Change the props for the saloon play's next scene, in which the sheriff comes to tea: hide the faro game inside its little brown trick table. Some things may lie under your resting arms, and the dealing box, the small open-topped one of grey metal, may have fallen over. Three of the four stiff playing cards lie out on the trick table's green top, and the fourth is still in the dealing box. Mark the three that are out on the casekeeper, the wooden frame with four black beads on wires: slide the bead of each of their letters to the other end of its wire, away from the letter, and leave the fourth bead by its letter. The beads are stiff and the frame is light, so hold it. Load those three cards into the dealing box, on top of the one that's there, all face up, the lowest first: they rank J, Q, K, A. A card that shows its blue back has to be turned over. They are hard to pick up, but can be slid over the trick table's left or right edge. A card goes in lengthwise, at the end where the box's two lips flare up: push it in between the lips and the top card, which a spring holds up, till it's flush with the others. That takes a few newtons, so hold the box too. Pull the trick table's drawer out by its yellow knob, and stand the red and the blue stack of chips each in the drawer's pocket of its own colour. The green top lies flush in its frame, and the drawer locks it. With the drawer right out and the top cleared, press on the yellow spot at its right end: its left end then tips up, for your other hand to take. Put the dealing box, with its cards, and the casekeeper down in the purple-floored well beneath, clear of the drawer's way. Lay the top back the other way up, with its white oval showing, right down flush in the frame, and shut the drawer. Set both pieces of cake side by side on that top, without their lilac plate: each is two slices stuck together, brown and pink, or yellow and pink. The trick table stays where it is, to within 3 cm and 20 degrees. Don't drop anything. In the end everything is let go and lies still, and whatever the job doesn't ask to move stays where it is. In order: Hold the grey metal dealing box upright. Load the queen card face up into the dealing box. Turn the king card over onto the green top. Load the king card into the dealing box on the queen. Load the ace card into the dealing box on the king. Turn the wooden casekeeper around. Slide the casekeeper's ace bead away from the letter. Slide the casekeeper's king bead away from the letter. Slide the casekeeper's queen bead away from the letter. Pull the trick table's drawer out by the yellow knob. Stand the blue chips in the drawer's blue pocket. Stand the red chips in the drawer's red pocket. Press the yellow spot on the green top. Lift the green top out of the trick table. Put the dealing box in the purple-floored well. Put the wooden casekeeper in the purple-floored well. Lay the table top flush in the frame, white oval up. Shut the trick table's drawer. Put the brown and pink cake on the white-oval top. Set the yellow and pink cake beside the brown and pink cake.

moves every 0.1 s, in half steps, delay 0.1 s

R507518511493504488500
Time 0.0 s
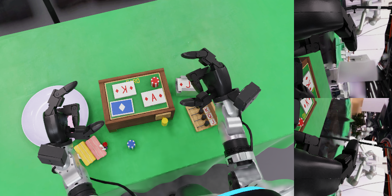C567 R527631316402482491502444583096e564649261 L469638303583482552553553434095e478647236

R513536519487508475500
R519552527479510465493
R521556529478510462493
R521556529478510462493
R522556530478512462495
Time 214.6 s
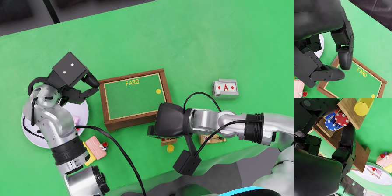C567 R522670295500599516400500495028e582625282 L473638314575566499511486402005e474632257

R500500500500500500505
R499500502500500500505
R501500502500500500505
R501474502500500500505 L500504500496488493505
R500446500500500500505 L502508499491476483505
R498442508497512503500 L502508499488466478505
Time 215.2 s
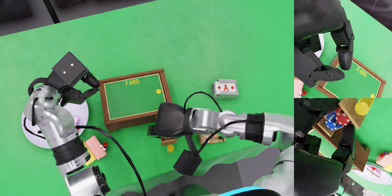C567 R522668295500599516400501495028e582624282 L473639314577563500513484402005e475633257

R493452515496526507500 L502508501486464477500
R494468527493538508496 L502508501486464477506
R495478532493544510500 L501508498486464477506
R496486534491546510500 L501510498486464477509
R494486534491544510500 L502510499486464477508
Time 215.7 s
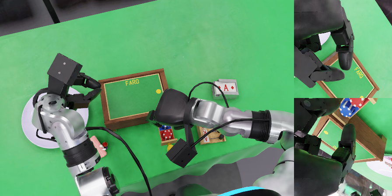C567 R521660299498599513402496517028e583623282 L474640314586549516534471411006e480635257

R495486536493544510493 L502510499484464476510
R495488536493546510494 L502510499484464476509
R495490536493546510492 L502510499484464476511
R495490536493546510494 L504508499485466479510
R499494539493546508493 L504508499485466479511
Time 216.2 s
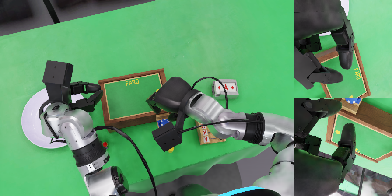C567 R519658305494600507413491549023e580627282 L475643313587535535549453426012e484636257

R500496542494548507495 L504508499485466479510
R500498542494548507494 L506508502486466477512
R499496544496548507495 L506508502486466477510
R499498544498548508494 L506508500485464479511
R501500546498548508495 L504512499483464480510e535486515
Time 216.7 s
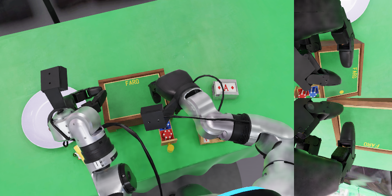C567 R517658312490599502435492576016e573631283 L476644313581523553554437445020e489635259

R499502544498548508500 L504510499484466478512e539482518
R501502546498548508500 L502512499481466480510
R501500544498546508500 L499516496481466480512
R502500542498542506500 L503516497482470482510
R502498534501532504500 L503512497487478488508
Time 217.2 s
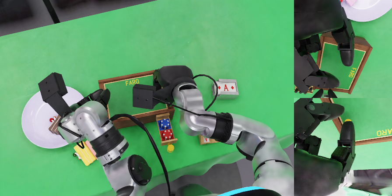C567 R515660319484599500465494594013e564634283 L477646313569516571553422466028e496631263

R502498528501526502500 L501510496488482490510
R501496525503524503500 L501508498490484493509
R497496524503524503500 L504506499492486493508
R499496525501522502500 L504506499492486493507
R501494519504516501500 L506502502495492494506
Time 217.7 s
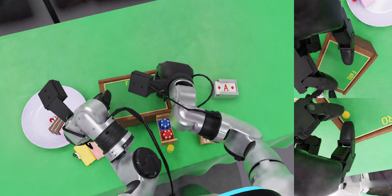C567 R514661323481598501485496599013e558635283 L477648312559516579550415480033e501626265

R500494513504508499500 L510502503493486489509
R498494508 L511506503490478484508
R498494506 L510502503493484488507
R496492505 L506504502495494494506
R496490505 L506502502498502501506
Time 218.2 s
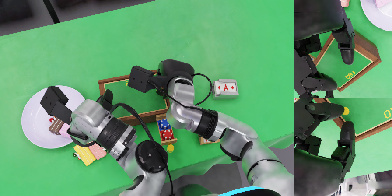C567 R514662325480598502491497599013e556635283 L478649312549515586543410492036e504621267

R497492503 L507496506501504502506
R498496501e495506494 L507494506501504502506
Re495506494 L507492506501506502505
L507492506501506504505
R504504501 L505496504501504502505
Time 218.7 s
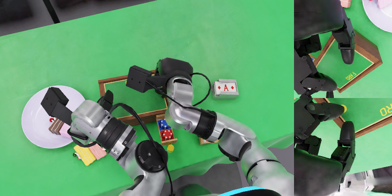C567 R514660325481598504489493599013e556635283 L479649312549515586542410492037e504621267

R502504499 L498500499499500502505
R502504499 L498500499499500502505
L498500499499500502505
L498500499499500502505
L500500500500500500505
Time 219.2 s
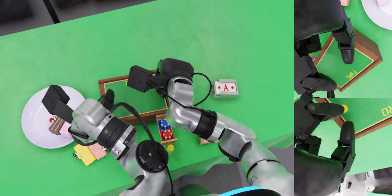C567 R514661325481598504490494599013e556635283 L479649313550515585543410491037e505621267

L500500500500500500505
L500500500500500500505
R498512499 L496498501500498500505
R498524499 L491496502502498501505
R499522502 L491496502502498501505
